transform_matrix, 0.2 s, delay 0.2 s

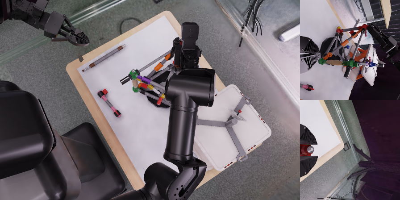R 604 120 260, 39 66 -64, 86 -51 0, 21. L 297 301 269, 57 -69 -45, -78 -63 0, 0. Camera 270 -193 1102, 13 21 -97, 85 -53 0
right matrix: 0.321 0.863 0.391 0.604 0.555 -0.506 0.660 0.120 0.767 0.005 -0.641 0.260; gripper: 0.021
left matrix: 0.280 -0.776 0.566 0.297 -0.350 -0.631 -0.692 0.301 0.894 -0.004 -0.448 0.269; gripper: 0.000

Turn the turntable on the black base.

right matrix: 0.263 0.909 0.325 0.592 0.588 -0.418 0.693 0.135 0.765 0.009 -0.644 0.258; gripper: 0.018
left matrix: 0.280 -0.775 0.566 0.297 -0.349 -0.632 -0.692 0.301 0.895 -0.004 -0.447 0.269
